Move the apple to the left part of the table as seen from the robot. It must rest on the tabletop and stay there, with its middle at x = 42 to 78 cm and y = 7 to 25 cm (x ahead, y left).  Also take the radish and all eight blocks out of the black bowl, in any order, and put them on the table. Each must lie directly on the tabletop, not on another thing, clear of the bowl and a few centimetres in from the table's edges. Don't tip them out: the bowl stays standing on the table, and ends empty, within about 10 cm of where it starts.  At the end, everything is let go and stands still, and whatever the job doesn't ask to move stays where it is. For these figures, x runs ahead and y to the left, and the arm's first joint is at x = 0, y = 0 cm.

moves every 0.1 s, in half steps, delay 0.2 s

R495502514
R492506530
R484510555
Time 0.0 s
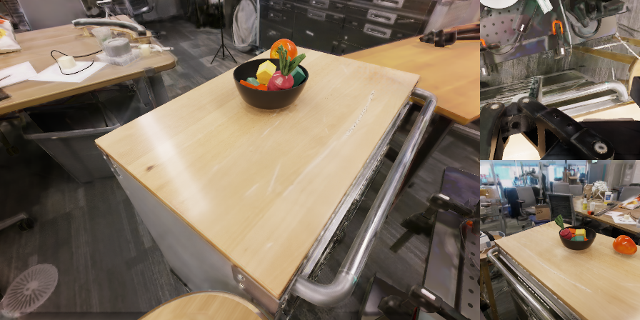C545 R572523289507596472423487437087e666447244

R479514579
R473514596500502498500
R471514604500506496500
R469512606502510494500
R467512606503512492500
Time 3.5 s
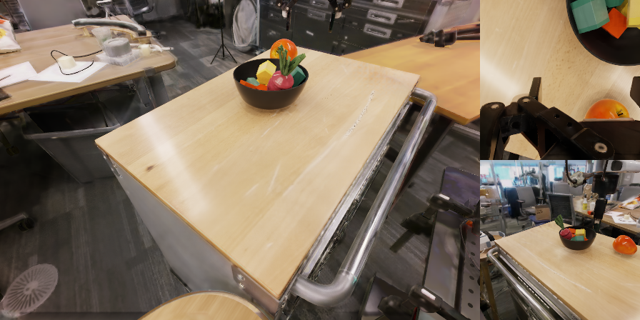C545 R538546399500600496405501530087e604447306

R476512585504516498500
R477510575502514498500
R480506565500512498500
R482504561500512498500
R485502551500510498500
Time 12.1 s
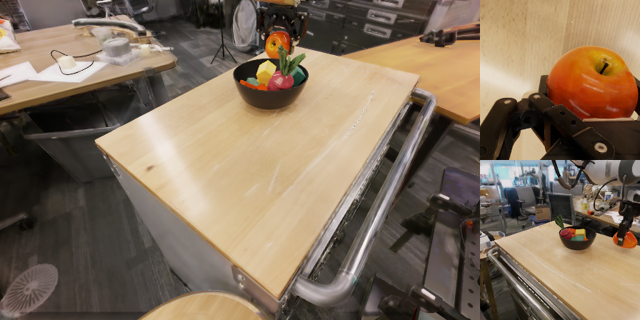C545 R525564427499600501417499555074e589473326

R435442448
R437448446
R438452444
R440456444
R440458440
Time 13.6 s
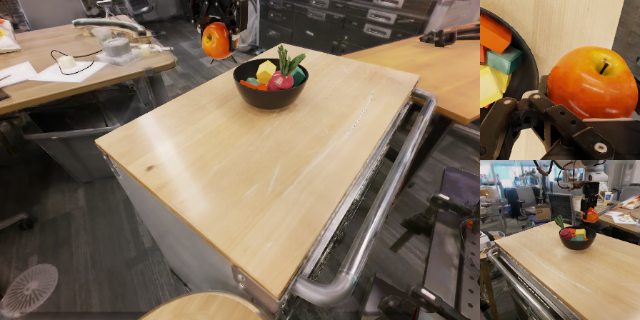C545 R487552395497600499416499555074e577472314

R480484414502504494490
R486490413502504494490
R490494413504502496490
R498502414504502496490
R506508412504502496490
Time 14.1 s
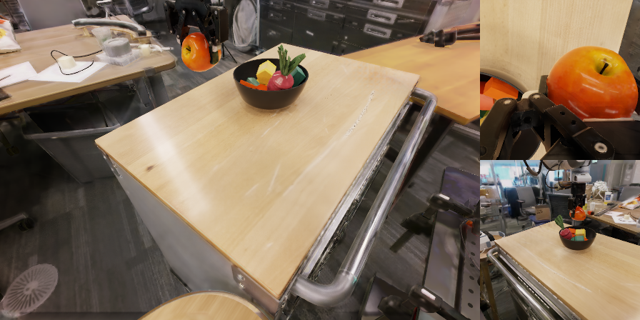C545 R478553379498600498417500555074e574470309

R516516413504504496490
R522522415504504496490
R531530422504502496490
R535530430504502496490
R536522448
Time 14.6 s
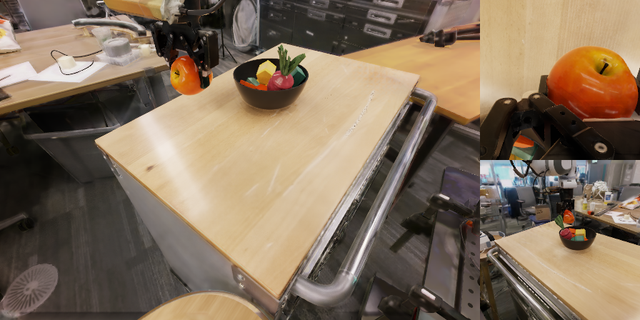C545 R474559364499600498417500555074e574466303

R535518460
R532512470
R530508476
R525500482
R523498484
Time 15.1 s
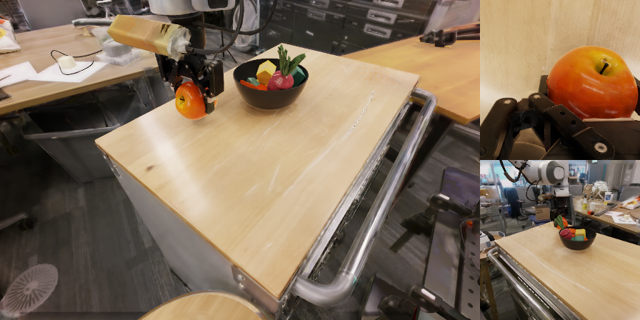C545 R477568356500600497417501556074e575463300

R519496485
R519496487
R517496487
R517498489
R517504487
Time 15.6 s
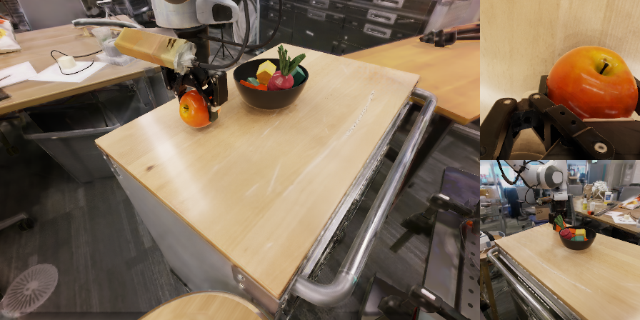C545 R478571355499600498417501556074e575463299

R517504489
R517504489
R517504489504500498514
R517504489504500496513
R517504489504500496513
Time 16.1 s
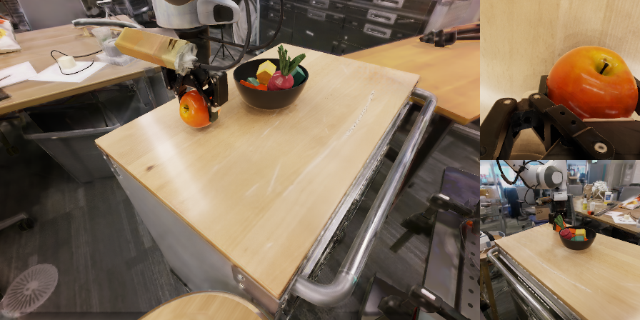C545 R478571355499600498417500556074e575462299

R515500489504500496507
R509492493
R506486494
R504484498
R504488500
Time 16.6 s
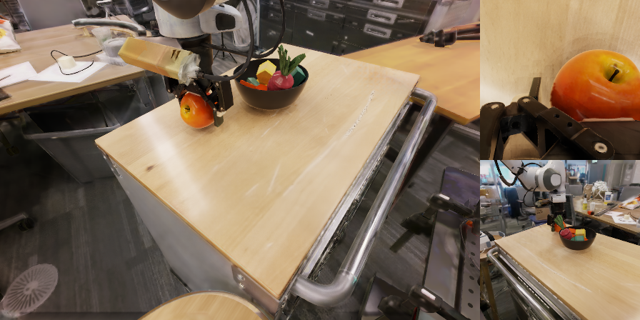C545 R479573354501600500417501556087e576462299

R504494500
hold
hold
R500504502
hold
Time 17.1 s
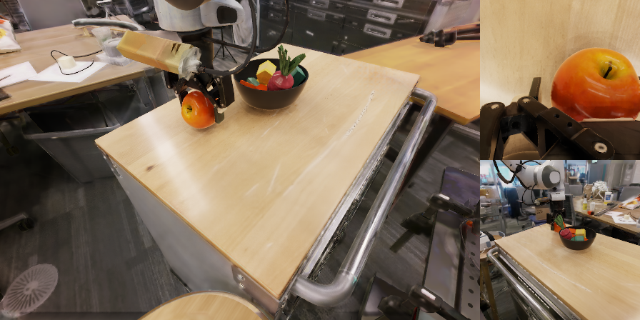C545 R480571354500600500417500556087e577460298

hold
R498502502
R498502502
R498502502
R498502502
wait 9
R496500502
R496500502
hold
hold
hold
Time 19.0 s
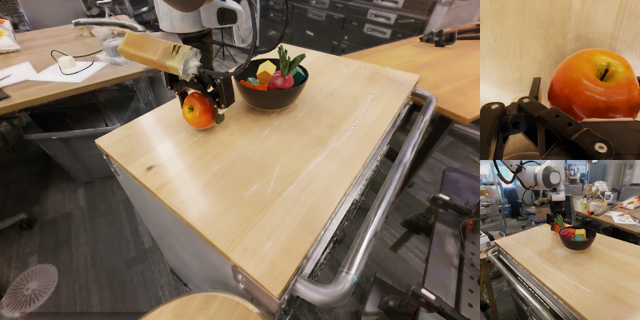C545 R480572354500600500417500556087e576461298

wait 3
R504484500
R504468502
R513444509
R523424516
R535412522498494498500
